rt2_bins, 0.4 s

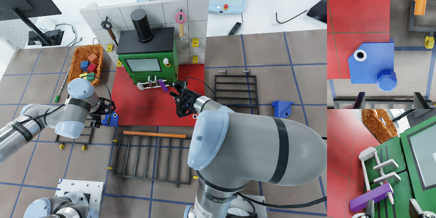R 559 -88 170, 60 73 -33, 52 -4 85, 46. L 418 259 136, 0 26 -97, -100 0 0, 63. Camera 160 -198 895, 37 18 -91, 7 -98 -16

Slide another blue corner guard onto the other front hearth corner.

0 123 101 125 134 148 108 121 128 128 128 128 128 128 75
